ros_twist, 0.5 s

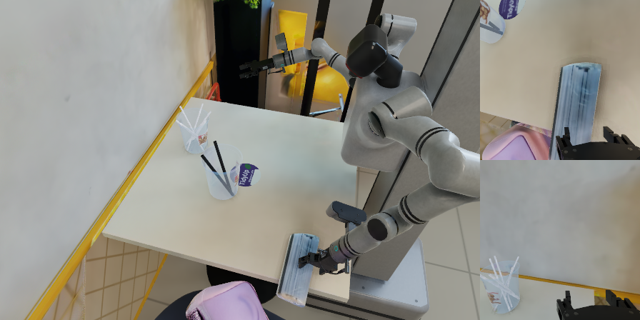R 510 -326 199, 92 26 -30, 27 -96 -1, 64. L 98 414 64, 36 -8 -93, -93 -13 -35, 62. Camera 166 910 963, 20 -67 -71, -96 -28 0

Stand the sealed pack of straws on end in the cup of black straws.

right_twist: {linear: {x: 0.000, y: 0.000, z: 0.000}, angular: {x: 0.00, y: 0.00, z: 0.00}}
right_gripper: {position: 0.064}
left_twist: {linear: {x: -0.037, y: 0.074, z: -0.012}, angular: {x: 0.18, y: -0.67, z: 0.01}}
left_gripper: {position: 0.062}
